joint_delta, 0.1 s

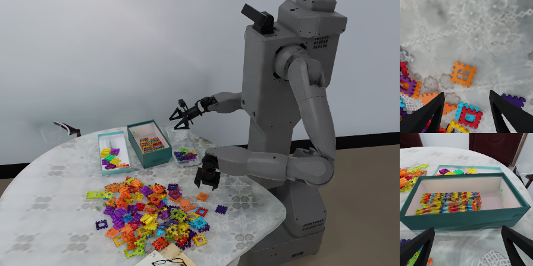R joints 30 -3 -2 125 -4 -27 -1, 449 -246 141, 93 -2 -37, -2 -100 0, 89. L joints 15 54 -40 -110 -29 5 76, 442 221 75, 1 -23 -97, -84 53 -13, 60. Camera 942 1492 1309, -29 -77 -56, -94 35 0

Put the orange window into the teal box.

L539482469517472454542501
